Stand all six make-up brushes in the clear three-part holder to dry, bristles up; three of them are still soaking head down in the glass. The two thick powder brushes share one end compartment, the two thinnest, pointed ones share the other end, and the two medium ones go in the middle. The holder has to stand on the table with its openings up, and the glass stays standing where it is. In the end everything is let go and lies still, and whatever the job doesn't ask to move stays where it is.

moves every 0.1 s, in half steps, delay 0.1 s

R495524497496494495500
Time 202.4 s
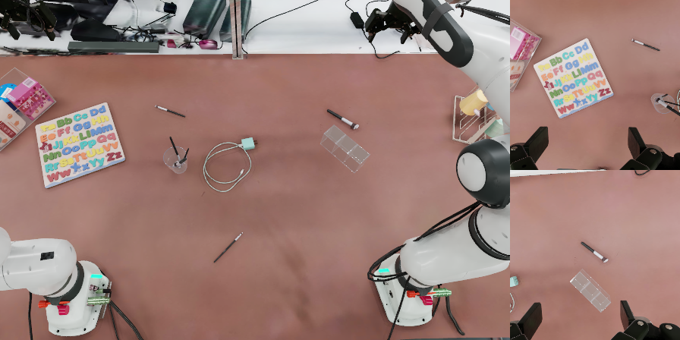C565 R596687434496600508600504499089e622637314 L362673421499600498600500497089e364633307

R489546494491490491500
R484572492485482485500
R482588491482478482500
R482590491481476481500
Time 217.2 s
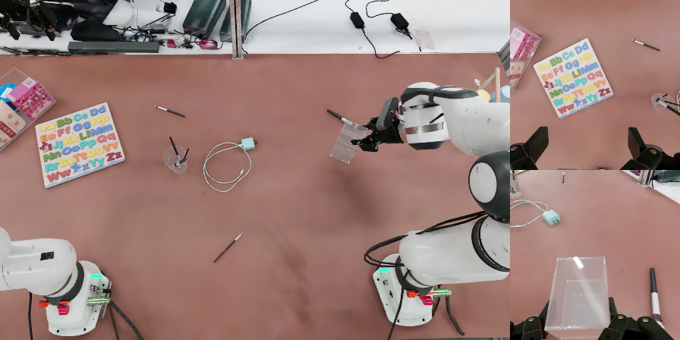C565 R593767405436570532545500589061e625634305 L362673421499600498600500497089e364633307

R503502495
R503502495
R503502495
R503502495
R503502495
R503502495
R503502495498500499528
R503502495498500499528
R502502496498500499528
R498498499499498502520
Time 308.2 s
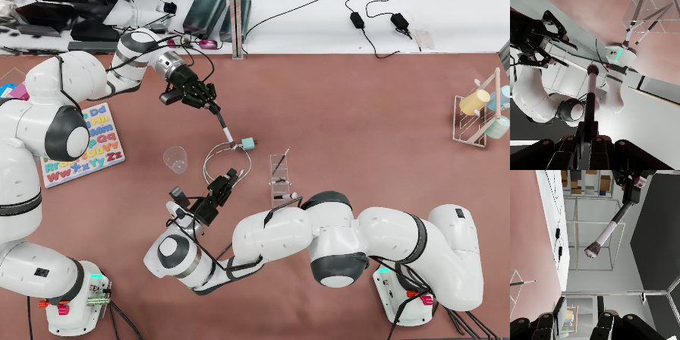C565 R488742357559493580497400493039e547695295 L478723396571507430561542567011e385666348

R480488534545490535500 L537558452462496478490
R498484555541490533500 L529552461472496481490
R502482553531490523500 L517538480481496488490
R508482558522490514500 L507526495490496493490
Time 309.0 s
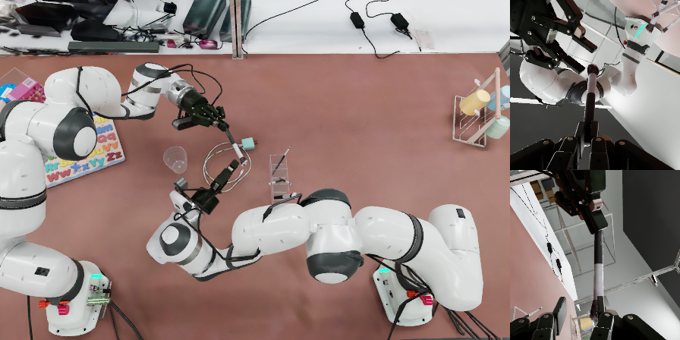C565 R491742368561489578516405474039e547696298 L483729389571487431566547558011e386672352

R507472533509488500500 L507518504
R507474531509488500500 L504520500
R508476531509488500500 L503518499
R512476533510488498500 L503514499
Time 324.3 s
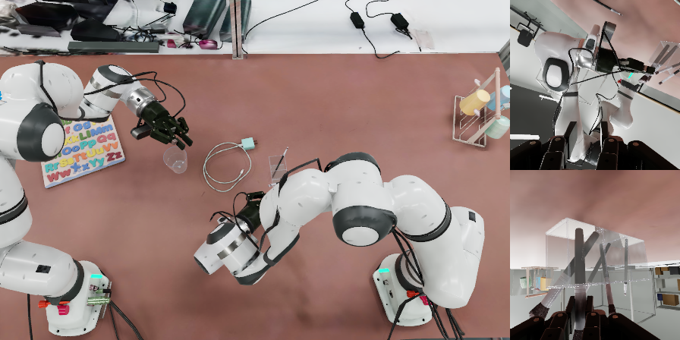C565 R524778355564527572425500567016e559675312 L453739378572511431557547567031e377654340

R504506497
R504506497
R504506497
R504506497
R504506497
R504506497
R504506497
R504506497498500499519 L505508494509500500500
R504506497498500499519 L509514487519502499500
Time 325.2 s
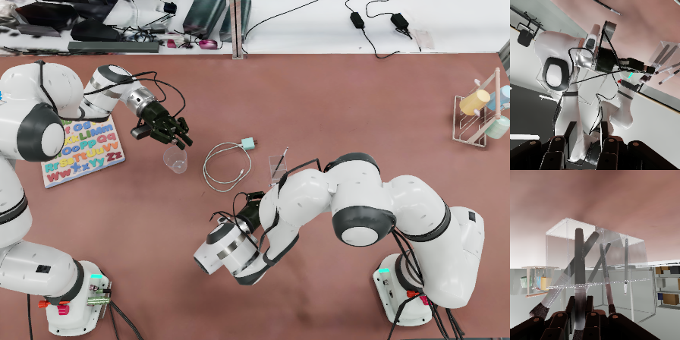C565 R525778355564527572425500567016e558675312 L453739378572511431557547567031e377653340

R504506497498500499519 L518526474533506497500
R505498498500500500509 L525534461544510494500
R495480493 L530538452551514493500
R486470488 L532540449554518492500
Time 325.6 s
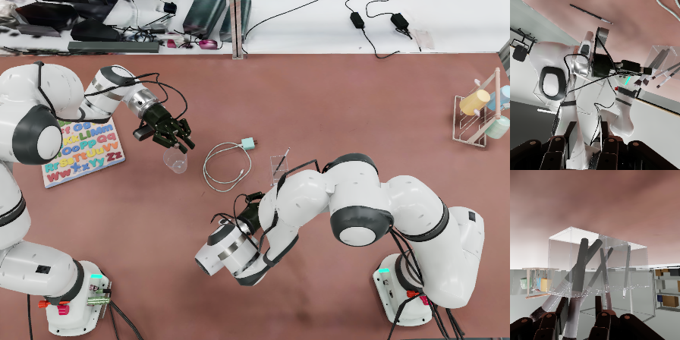C565 R525781355564528572425501566034e558676312 L455743375570522432559535572031e378650336

R472456472 L530540448556520493500
R462442460 L529540450554520492500
R477416466499502502500 L524538454549520492500
R499398477494502503500 L520536458546520495500
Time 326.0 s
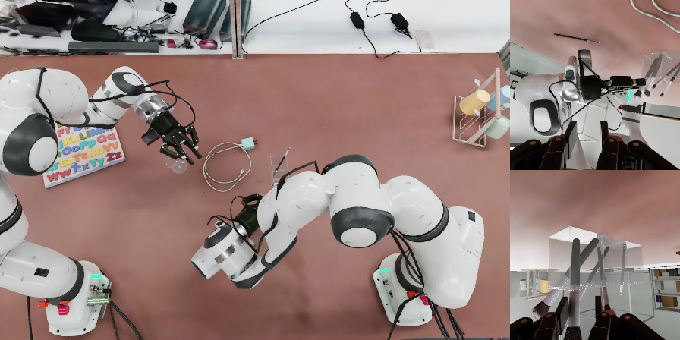C565 R521778351563529572425499566034e559675311 L460748368564538433567515573031e381646330

R516394491491502504500 L516530465539520495500
R535384507488502505500 L516526470535520494500
R552382516487500507500 L517526473533520493500
R566384521485500508500 L517528473535520494500
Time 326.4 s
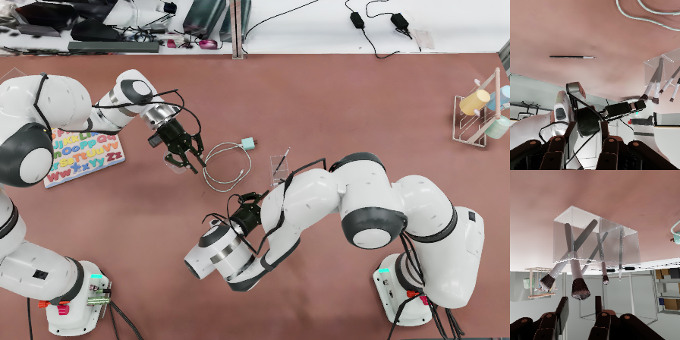C565 R520766350563534570426499567034e564667310 L463752363559548435573502568031e382643324

R559410517488498505500 L513522480525516495500
R561410517488498505500 L512520477525516495500
R563410513488496505500 L514520478527520496500
R565404514487496507500 L516524474530522495500
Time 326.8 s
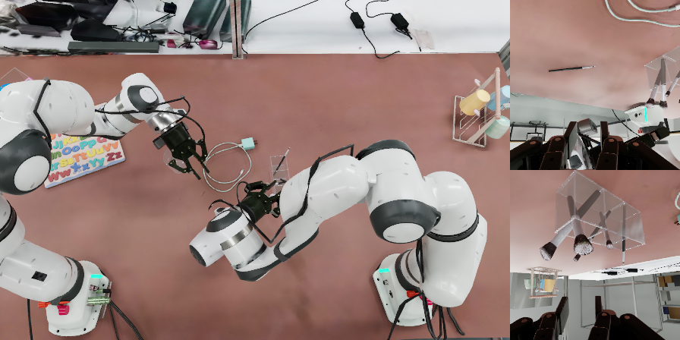C565 R526755353562540568426499568034e574655309 L464756360555556437578494562031e383641321

R556420509488496505500 L516518479524518497500
R560414511487496507500 L517518477525518495500
R563412513487498507500 L515520476525522495500
R569404516486498509500 L516524474528524494500
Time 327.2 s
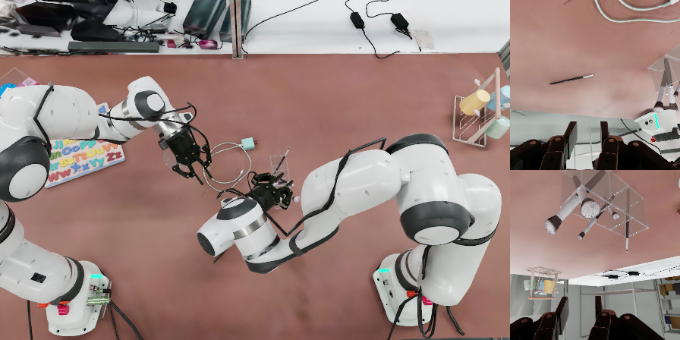C565 R531745356560546566426500567034e585646306 L467759356550562440583487554031e384640318

R561420514489498508500 L513518480522520496500
R565420514489496508500 L514518478522520496500
R572420513488496510500 L514520478522522496500
R577416516485496510500 L518522475524526497500
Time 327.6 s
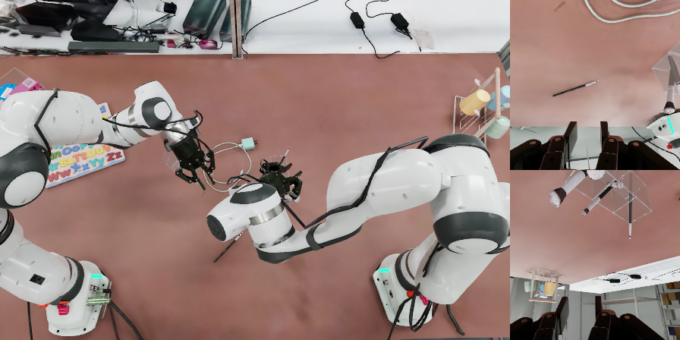C565 R536735359557553563426500567034e597639300 L469762353545568442587481545031e385639316

R568428513489498508500 L516518479520522497500
R573426516488498510500 L517518477520522497500
R577428516485498512500 L517520477522524496500
R585426520482498513500 L516522474524528497500
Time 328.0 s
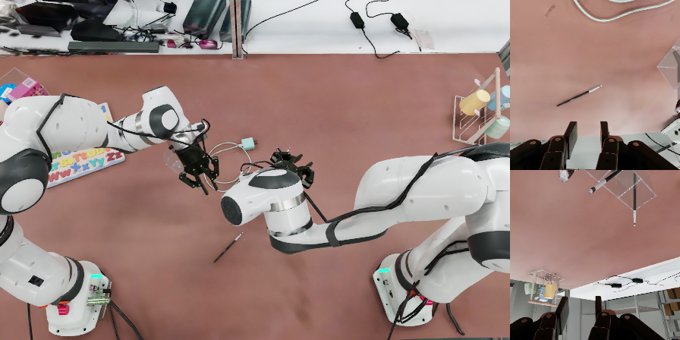C565 R543726362554559559426500567034e609635292 L471765350539574445591478534031e387639314

R573438516487498511500 L513516480520522497500
R577438516486496513500 L516516479519524499500
R580442515484496514500 L516518479519526499500
R589440520480496517500 L518522475522530498500
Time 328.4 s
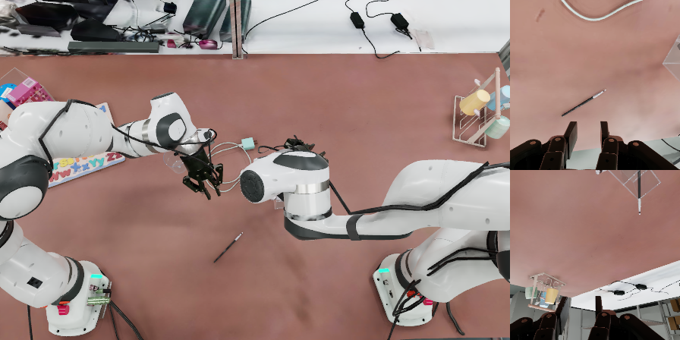C565 R551718366550567555426501567034e619634284 L472768347533579449594476522031e388638312

R574450514486498513500 L516516479515524497500
R578450514485498515500 L517518477515524497500
R581456513483496516500 L517520477516528499500
R588454517479496518500 L518524475520530501500
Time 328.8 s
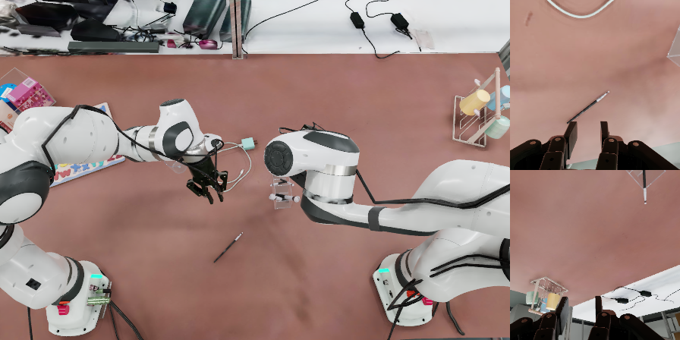C565 R561711370546574549426501568034e629634277 L474770343527584452596475510031e390638311

R575462512484496517500 L517520480514524499500
R577464513484496518500 L520522479514526499500
R579470512481496519500 L518526478513528500500
R590470518477496522500 L519528476515532501500
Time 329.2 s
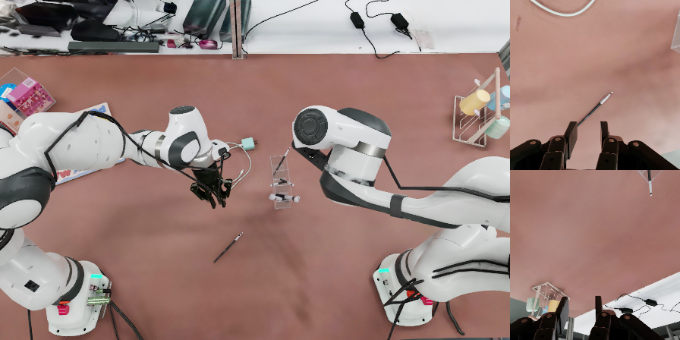C565 R570706374540581542427501568034e636635273 L476772340520588457597476496031e391638309

R573476511482496518500 L519526481511526501500
R575484512483494520500 L522528480511526501500
R576492511480494521500 L525534479511528501500
R586496516478494525500 L526540477512532504500
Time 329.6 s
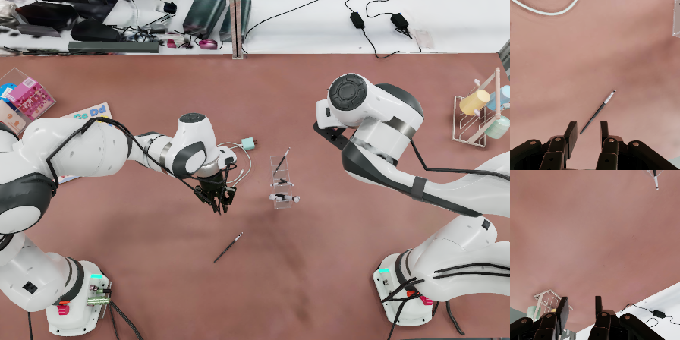C565 R581704379534588534427502568034e642637271 L477774337513591461596478483031e393639308

R570496510483494520500 L524536481508526502500
R571502510483494520500 L528536481507526504500
R570510510482494522500 L530538482507528504500
R577518513478494525500 L535538480509530505500
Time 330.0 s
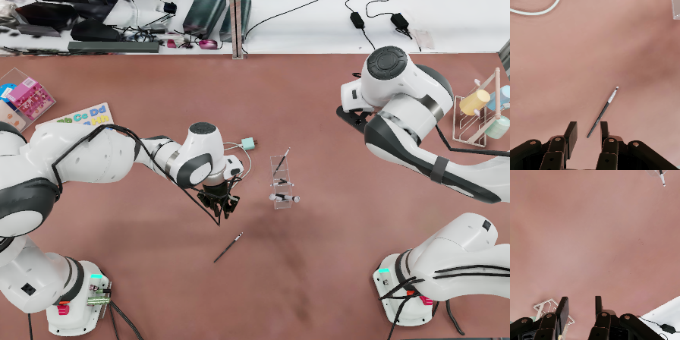C565 R592704384526593525427502568034e645638270 L478777333506594465593482469031e395639307

R562514508484494521500 L535534485505522503500
R562520508484494521500 L536536483504524505500
R559526508484494521500 L534538482505526507500
R566536512481494524500 L535540480507528508500
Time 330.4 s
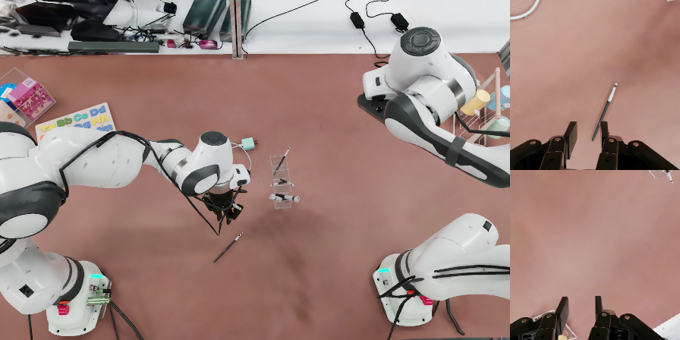C565 R603708388518597516427502568034e648638271 L480780330500595470589486456031e398641307

R551528506485494519500 L534534482505522507500
R549536510485494519500 L536536478504522509500
R544542512485494519500 L534538479503524511500
R544548514484494518500 L534538479503526511500
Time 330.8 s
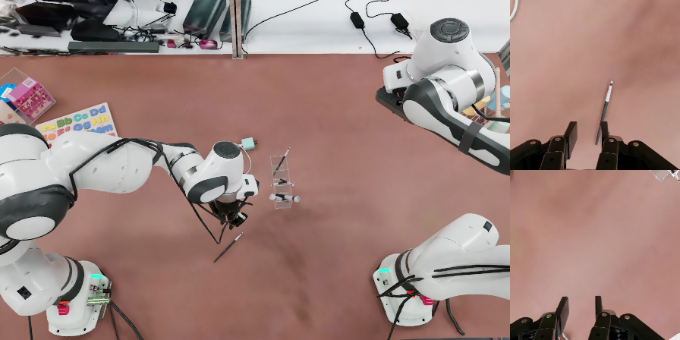C565 R612713391510599509427501568034e650638273 L483783327494597475582491444031e402643308

R536540512485496515500 L528534481501520512500
R531536514489496512500 L527538478500524513500
R523528512490494511500 L526540480501526514500
R519524512492494511500 L526542480501526514500
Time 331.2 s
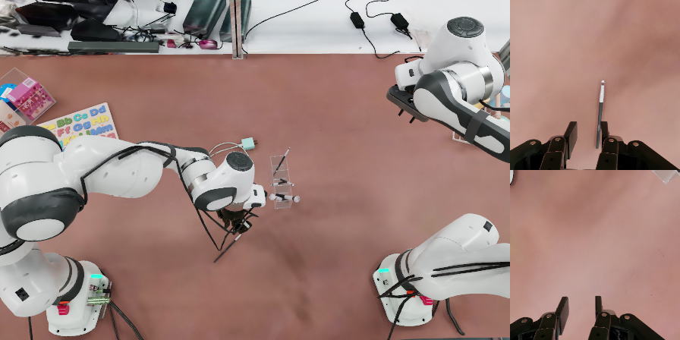C565 R618718393505600503427501568034e650638275 L485785324488597478576495435031e405645308

R513514509493494510500 L525536484501518512500
R506506505496496507500 L519538490499510511500
R500498504497496505500 L513536498497506510500
R496494503497496505500 L508536502498504508500
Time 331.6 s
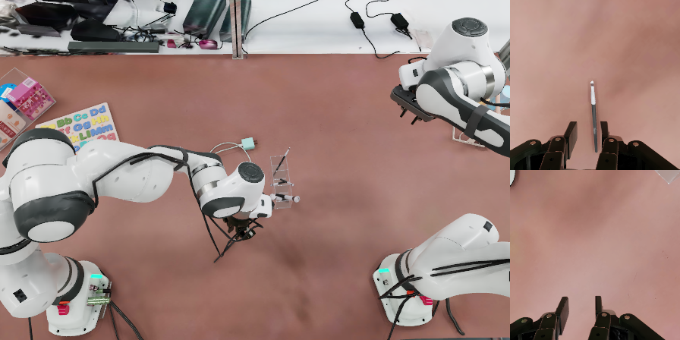C565 R620722394503600501427502568034e649637277 L488789321484597481570498428031e409648308

R496492503497494505500 L507538504498504508500
R496492503497494505500 L508538502498504508500
R499494502 L509540500499504506500
L511534501499502506500
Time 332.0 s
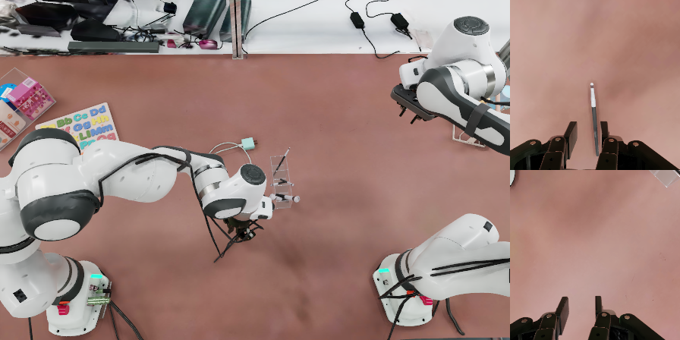C565 R620721394501600501425500567034e649637277 L487791321482597481569499428031e411649309

L511530501
R502500496 L512524504
L512522504
L512522504
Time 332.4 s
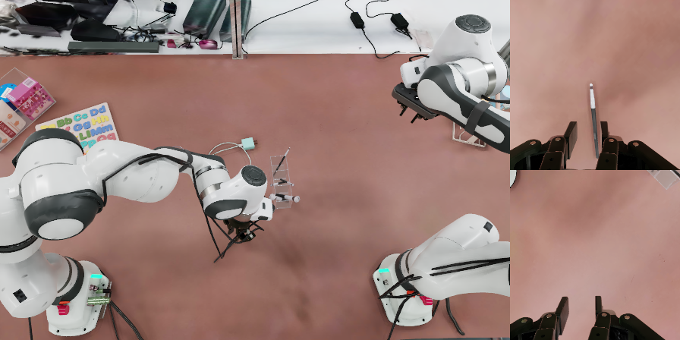C565 R620721394500600500425501566034e649637278 L487792321482596481569499427031e412650310

L512522504
L510520503
L506516501
L502508501
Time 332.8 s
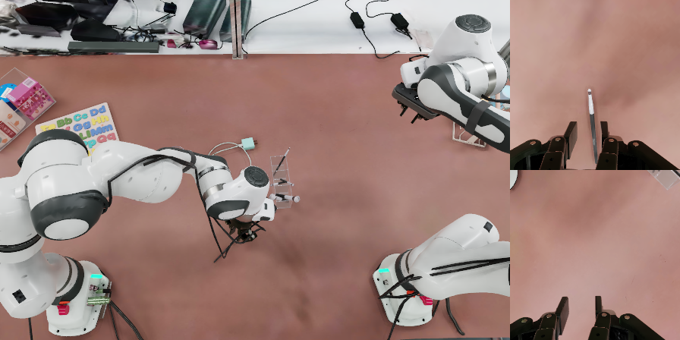C565 R620721394501600499425501566034e648637278 L489795321481596481569500427031e413652310

hold
L497494501
L496492500
L496492500
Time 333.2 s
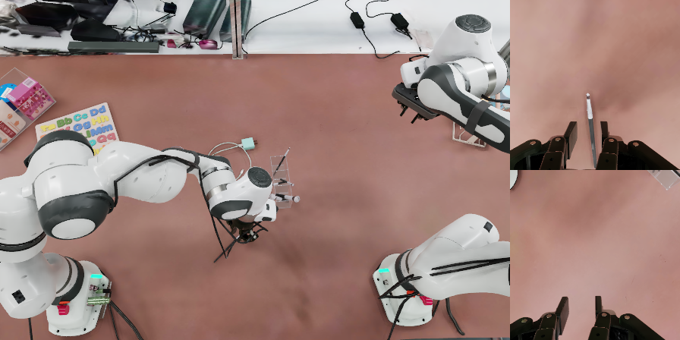C565 R620721394501600499425501566034e648637278 L489796321480596481569500427031e415653311

L494494499
L494494499
L494494499
L494494499
L494494499
L493508496500496500500
L491520495500494500500
L491528495500492500500
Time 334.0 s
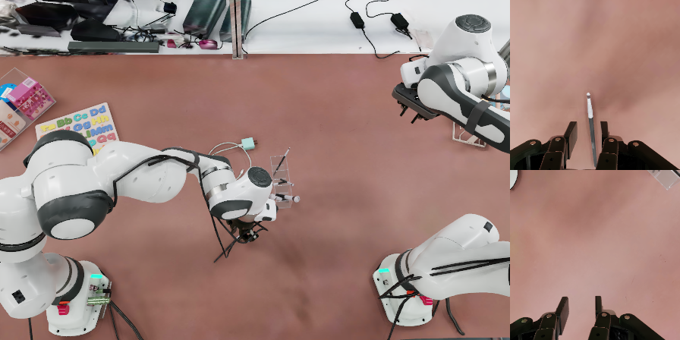C565 R620721394501600499425501566034e648637278 L488796321479596481569501428031e415653311

L497528496501492498500
L503530499500494496500
L507532499500494496500
L510534498500494496500
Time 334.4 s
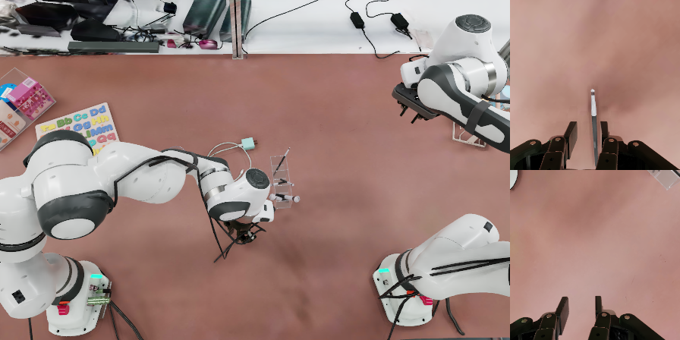C565 R620721394501600499425501566034e648637278 L487797321479596481571502430031e415653311

L510536498500494496500
L513536498498496495500
L513534498
L514532499
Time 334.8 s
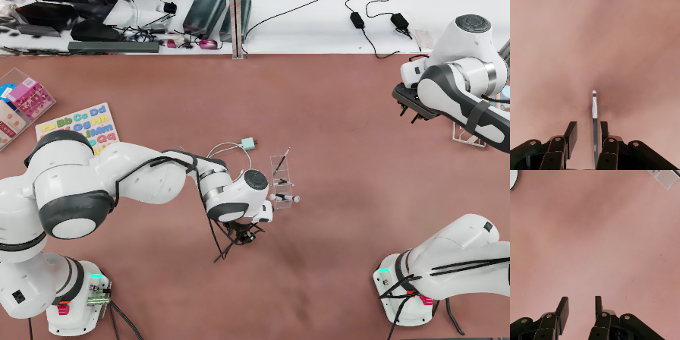C565 R620721394501600499425501566034e648637278 L486799321479596481572502431031e415653311

L514530499
L514530499
L513528500
L513526500
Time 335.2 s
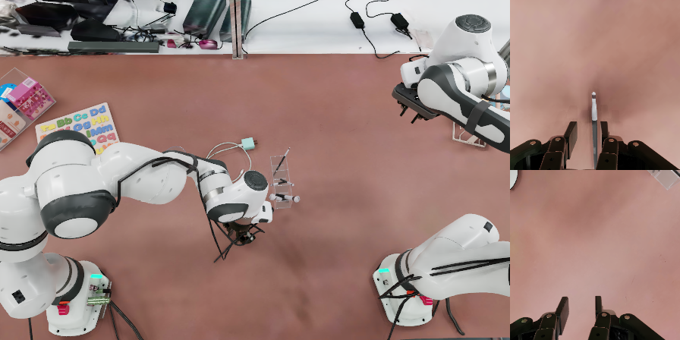C565 R620721394501600499425501566034e648637278 L486800321479596480572502431031e415654311

L513524500
L514524499
L516524499
L512522499
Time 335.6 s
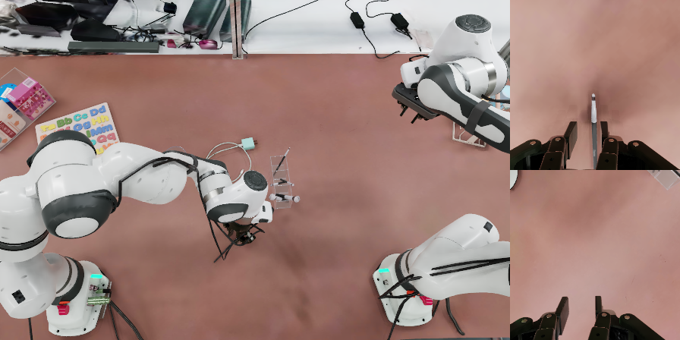C565 R620721394501600499425501566034e648637278 L487801321480596481572501431031e416654312

L510516498
L507506499
L509498500
L507498499
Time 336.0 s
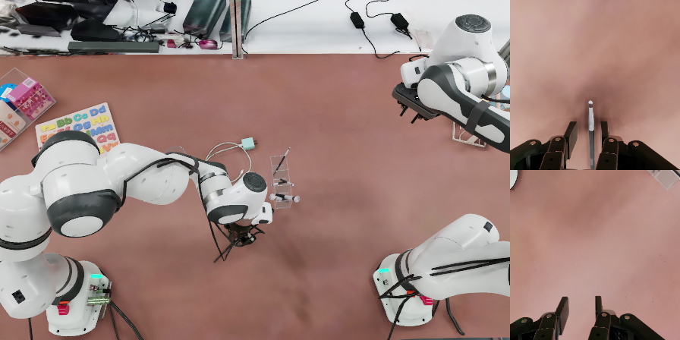C565 R620721394501600499425501566034e648637278 L487803321481596480573500431031e417656312

L503498499
hold
hold
hold
hold
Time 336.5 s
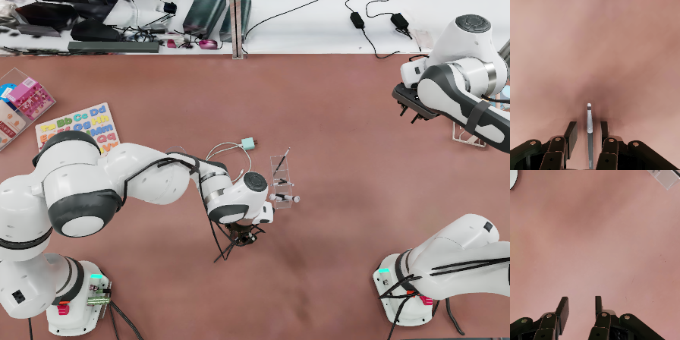C565 R620721394501600499425501566034e648637278 L488803321481596480573500432031e417656313

hold
L498498499500502500469
L498498499500502500469
L498498499500502500470
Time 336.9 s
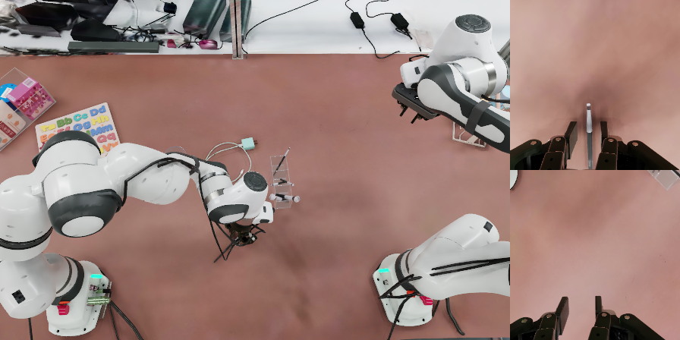C565 R620721394501600499425501566034e649637278 L488803321482596480573500432013e417656313

L499498497500502500487
L499498497
L499498497
L498498499
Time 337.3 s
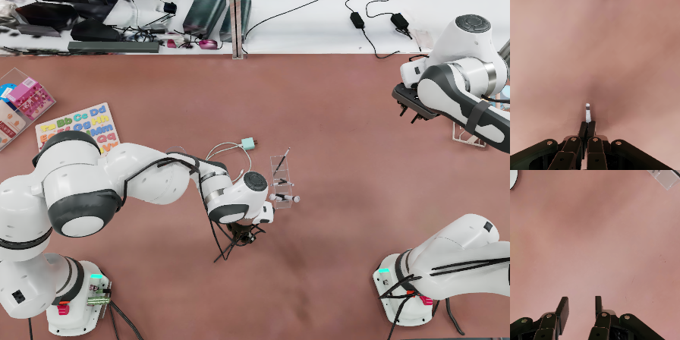C565 R620721394500600500425501566034e649637278 L488803321482596480573500431005e416655312

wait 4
L496474503
L495448506498500499496
L486426531496508486496
L475410557491516475496
L459416578489520465496
L446430585489520460496
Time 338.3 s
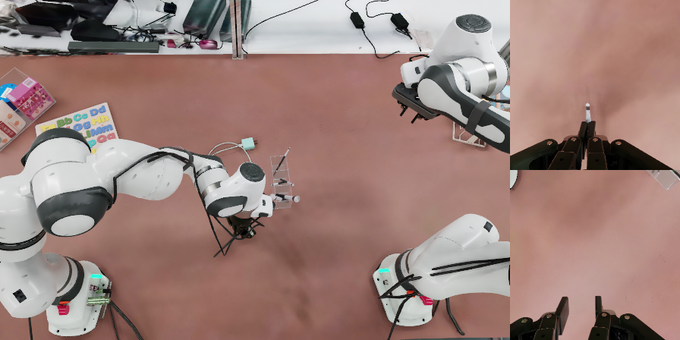C565 R620721394500600500425501566034e649637278 L488794326489596476567490426005e411651313

L452454565493514469496
L459464557496516469496
L471464555496518464496
L483472536497514471496
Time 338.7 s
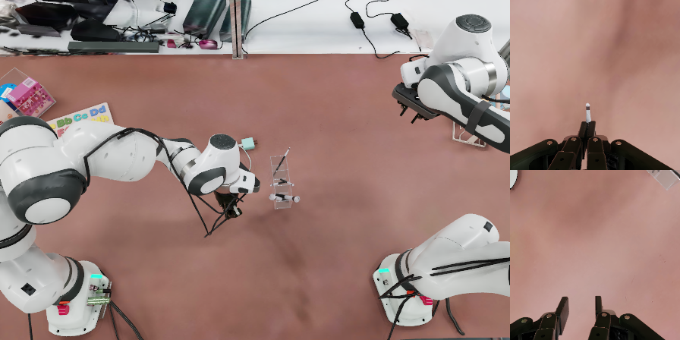C565 R620721394500600500425501566034e649637278 L482787338504596471557474422005e401646316

L485466546499516468496
L488460553499518463496
L495454561500520457496
L495452570501522455496
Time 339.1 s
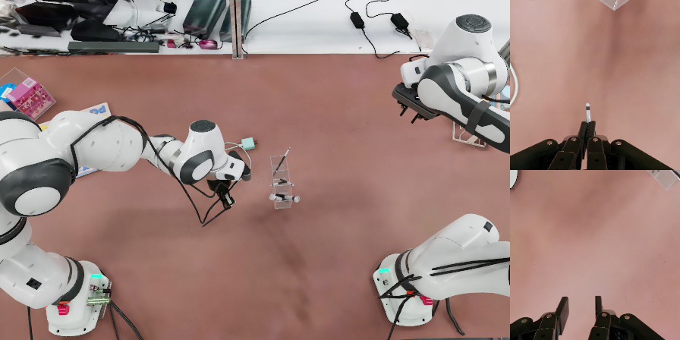C565 R620721394500600500425501566034e649637278 L482783346518593467543462418005e395644318

L498450572501522455496
L505452568503520456496
L514450564502520454496
L523448560502522454496
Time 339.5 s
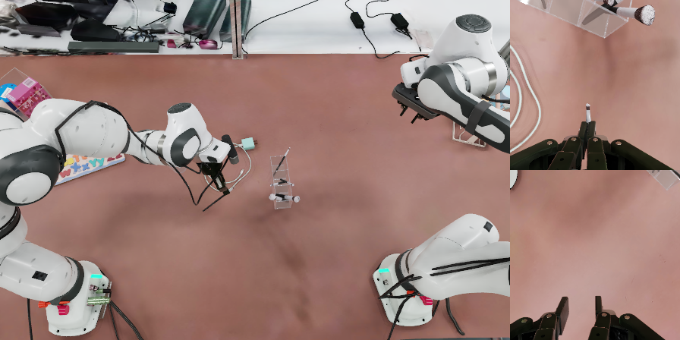C565 R620721394500600500425501566034e649637278 L481777357536586465523455414005e389643322

L530448559502522454496
L536450560500520453496
L544454562501520451496
L547458561500518448496
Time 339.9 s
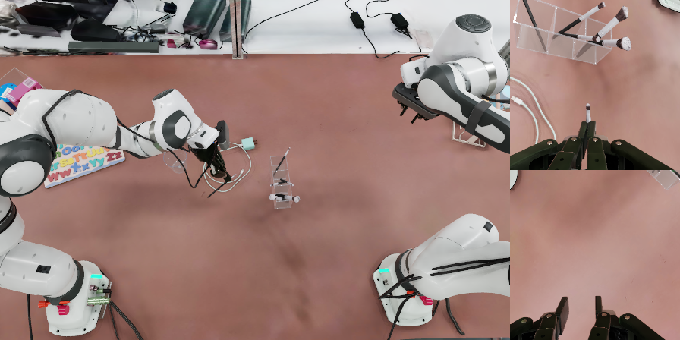C565 R620721394500600499425501566034e649637278 L484769366551577462502455411005e384644326

L553460562502518449496
L556460561502516449496
L561458559503516447496
L564454559504514446496
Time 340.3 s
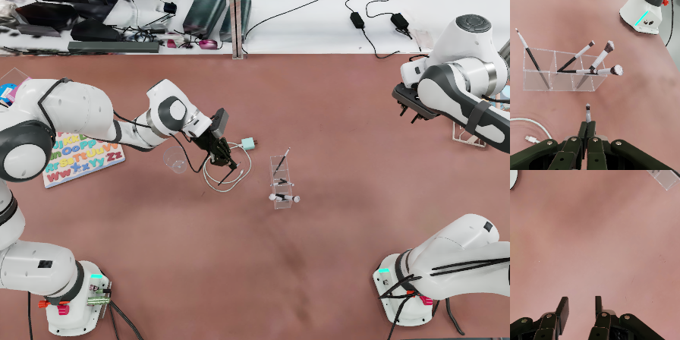C565 R620721394500600499425501566034e649637278 L490763374564564458482460410005e381649333

L569452557504512446496
L574452557506512446496
L583450553507510445496
L590450552507508445496
